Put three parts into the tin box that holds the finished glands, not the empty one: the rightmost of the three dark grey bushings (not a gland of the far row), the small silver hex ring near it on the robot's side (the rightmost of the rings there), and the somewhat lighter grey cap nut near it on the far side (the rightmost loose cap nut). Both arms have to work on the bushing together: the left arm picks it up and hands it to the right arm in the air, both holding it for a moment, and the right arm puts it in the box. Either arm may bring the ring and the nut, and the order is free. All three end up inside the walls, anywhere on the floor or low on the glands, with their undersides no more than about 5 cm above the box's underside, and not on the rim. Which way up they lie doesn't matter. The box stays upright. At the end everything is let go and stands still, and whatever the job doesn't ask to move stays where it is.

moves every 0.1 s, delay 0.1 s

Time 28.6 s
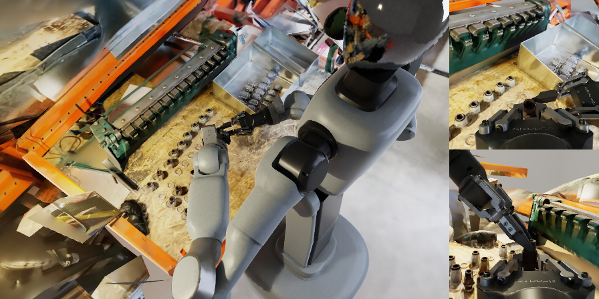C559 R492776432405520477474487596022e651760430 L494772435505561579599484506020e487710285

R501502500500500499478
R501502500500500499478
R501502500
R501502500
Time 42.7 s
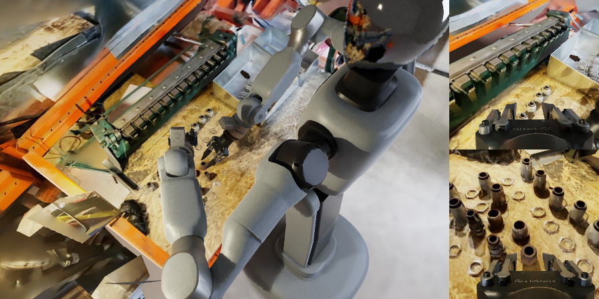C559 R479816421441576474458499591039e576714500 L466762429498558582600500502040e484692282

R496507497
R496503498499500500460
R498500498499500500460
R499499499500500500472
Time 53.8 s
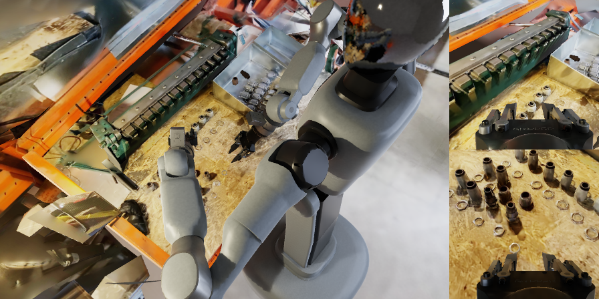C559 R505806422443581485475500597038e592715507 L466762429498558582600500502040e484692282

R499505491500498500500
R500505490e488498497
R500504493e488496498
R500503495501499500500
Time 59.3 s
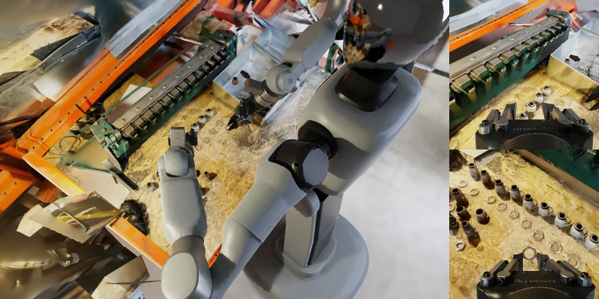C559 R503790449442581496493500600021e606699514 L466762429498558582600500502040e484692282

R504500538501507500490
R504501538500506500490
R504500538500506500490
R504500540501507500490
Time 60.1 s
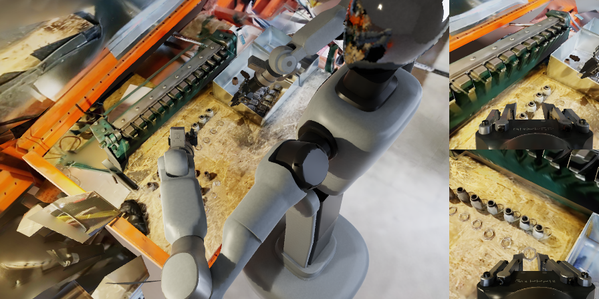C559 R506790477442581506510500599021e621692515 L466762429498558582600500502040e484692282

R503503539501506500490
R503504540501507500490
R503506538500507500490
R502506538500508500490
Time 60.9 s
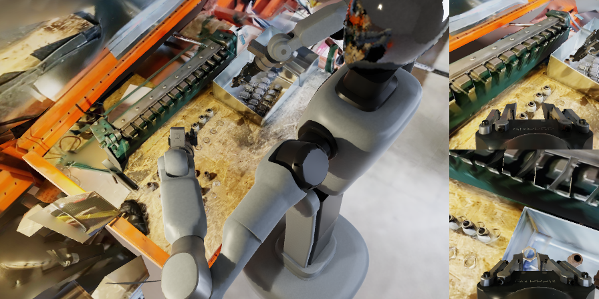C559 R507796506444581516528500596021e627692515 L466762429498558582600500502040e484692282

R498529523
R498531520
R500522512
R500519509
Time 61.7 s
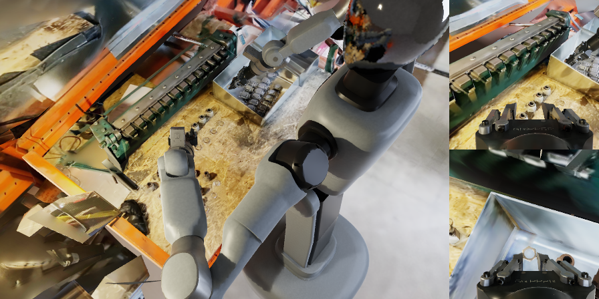C559 R505812516445581518531500595021e620698514 L466762429498558582600500502040e484692282

R500511504e500510498
R499509503
R499507503
R498505503
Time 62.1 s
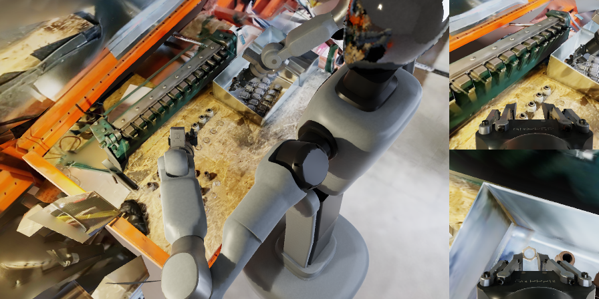C559 R505816517445582518531499595021e619701514 L466762429498558582600500502040e484692282

R499506503
R499506503
R500505502
R500503501500500500519
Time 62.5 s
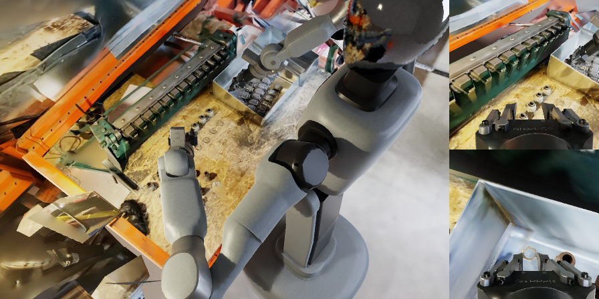C559 R504818518445581518531499595021e618702514 L466762429498558582600500502040e484692282

R500502500500500500519
R500502500500500500517
R501502500500500500506
hold
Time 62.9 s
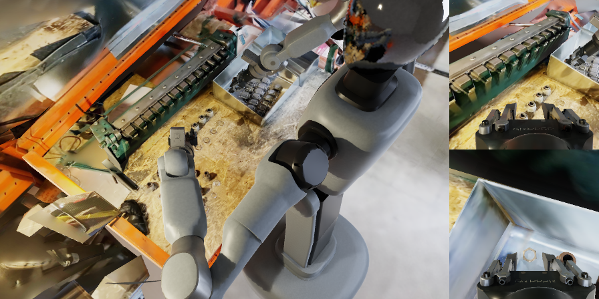C559 R504819518445581518531500595038e618702514 L466762429498558582600500502040e484692282

hold
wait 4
R506487499
R512475497
R516462494
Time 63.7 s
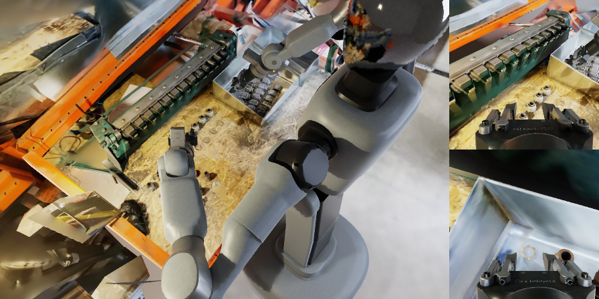C559 R506816518445582518531499595039e620701514 L466762429498558582600500502040e484692282

R517457491
R517453491500500501520
R517453491500500501520e537486495
R517454491500499501514e536487493
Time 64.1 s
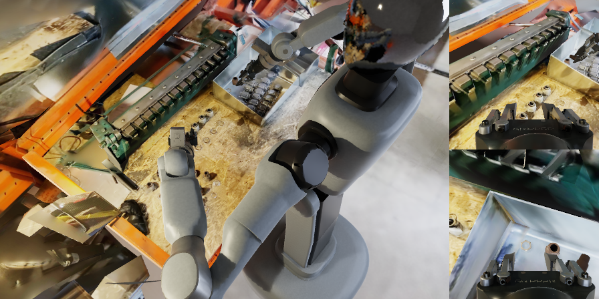C559 R514801516446582519531499595050e633693513 L466762429498558582600500502040e484692282

R516456491
R512464493
R509470494
R504483497
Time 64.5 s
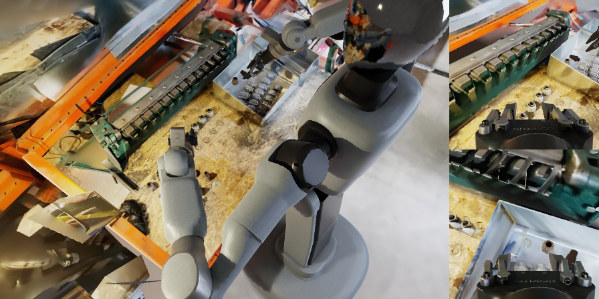C559 R521786513445582518531499595058e644689511 L466762429498558582600500502040e484692282

R500492499
R499498499
R499498499
R499498500
R499498500
R499498500
R499498500
R499498500
R499498500
hold
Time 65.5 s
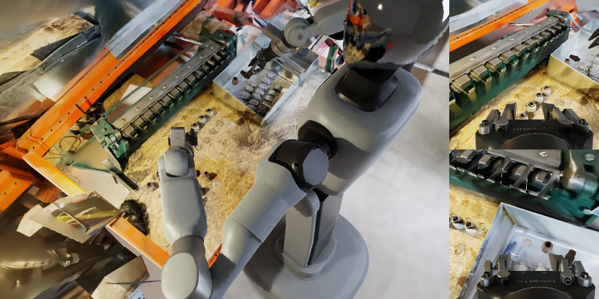C559 R522783512445581518530499595058e647687510 L466762429498558582600500502040e484692282

hold
hold
hold
hold
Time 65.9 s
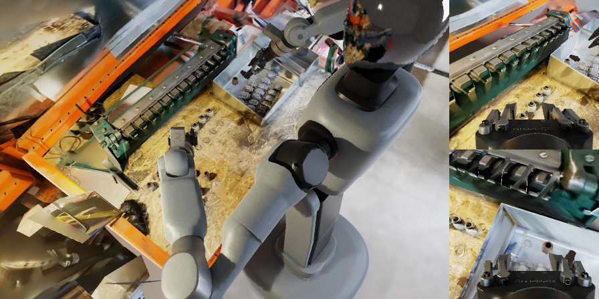C559 R522783512445581518530499595058e647687510 L466762429498558582600500502040e484692282

hold
hold
hold
hold
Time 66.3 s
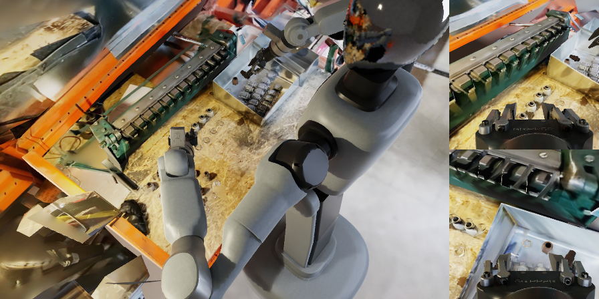C559 R522783512445581518530499595058e647687510 L466762429498558582600500502040e484692282

hold
hold
hold
hold
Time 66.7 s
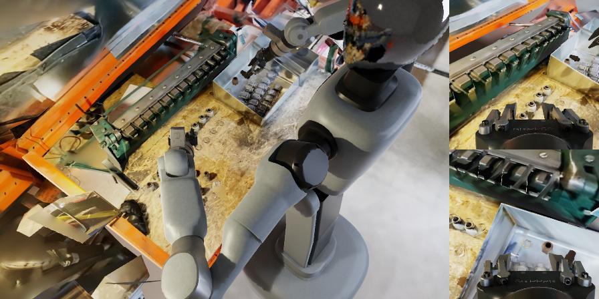C559 R522783512445581518530499595058e647687510 L466762429498558582600500502040e484692282

done
